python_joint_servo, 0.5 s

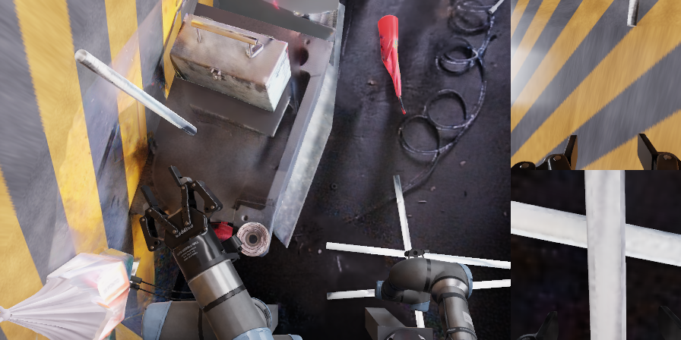R joints -98 -235 -48 14 90 -16, 231 -414 47, 1 0 -100, 15 -99 0, 88. L joints -87 -66 -85 -31 118 167, 408 268 1718, 85 53 -3, -52 83 -20, 57. Camera 298 4 2526, 16 13 -98, 3 -99 -13
right.servo_j([-1.708, -4.110, -0.845, 0.246, 1.572, -0.286])
right.gripper.move(0.088)
left.servo_j([-1.515, -1.151, -1.480, -0.539, 2.065, 2.920])
left.gripper.move(0.057)

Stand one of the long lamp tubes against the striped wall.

right.servo_j([-1.701, -4.107, -0.849, 0.239, 1.567, -0.278])
right.gripper.move(0.046)
left.gripper.move(0.058)
